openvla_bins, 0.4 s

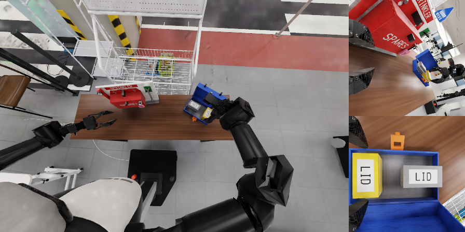R 233 -13 788, -21 12 97, 54 -81 22, 96. L -400 2 728, 89 -29 35, 24 95 18, 43. Camera 854, 0 -26 -97

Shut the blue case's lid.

133 121 94 128 128 128 250 128 128 128 128 128 128 112
